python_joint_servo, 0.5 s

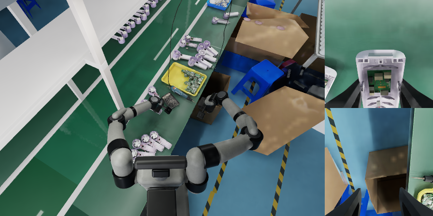R joints -66 65 -68 -91 -28 -35 -61, 438 -300 185, 8 -5 -100, 56 83 1, 42. L joints -58 13 -75 -70 -24 21 -69, 510 30 68, 6 9 -99, -86 52 -1, 40. Camera -134 -6 1245, 49 -1 -87, -2 -100 0
right.servo_j([-1.151, 1.130, -1.193, -1.584, -0.495, -0.607, -1.068])
right.gripper.move(0.042)
left.servo_j([-1.019, 0.233, -1.303, -1.218, -0.420, 0.359, -1.199])
left.gripper.move(0.040)

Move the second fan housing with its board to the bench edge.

right.gripper.move(0.043)
left.servo_j([-0.962, 0.104, -1.169, -0.928, -0.525, 0.196, -1.207])
left.gripper.move(0.028)
